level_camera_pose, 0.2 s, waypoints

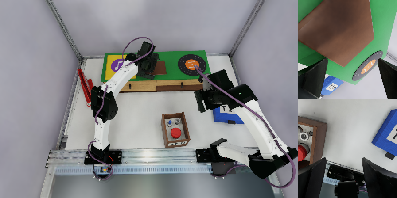R 256 721 373, -17 87 46, 94 0 35, 65. L 19 754 645, 18 79 59, 24 -61 75, 91. Camera 956, -2 87 50, 100 2 0
R564680343483587546594500535065 L505689411518579559524439575091

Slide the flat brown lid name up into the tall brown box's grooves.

R564680343483587546594500535064 L504695407515585551526447581092
